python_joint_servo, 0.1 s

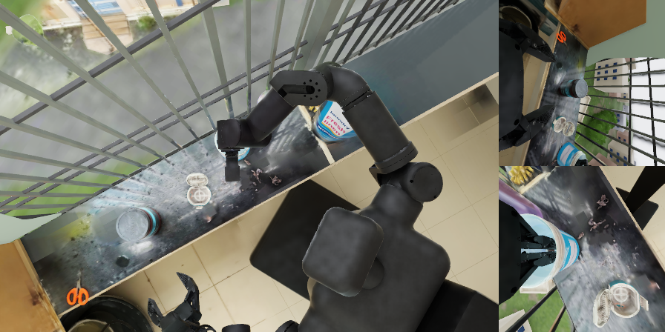R joints 77 -158 -44 -99 -27 31 42, 442 -137 62, 6 -8 -99, 83 56 0, 5. L joints 20 9 30 -153 -15 68 -56, 375 349 230, 79 -19 -59, -26 -97 -4, 103. Camera 286 9 1407, 5 -8 -100, -85 -53 0
right.servo_j([1.340, -2.749, -0.767, -1.725, -0.463, 0.533, 0.726])
right.gripper.move(0.005)
left.servo_j([0.343, 0.151, 0.521, -2.666, -0.270, 1.189, -0.982])
left.gripper.move(0.103)

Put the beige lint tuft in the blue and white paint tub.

right.servo_j([1.366, -2.760, -0.767, -1.709, -0.460, 0.535, 0.713])
right.gripper.move(0.017)
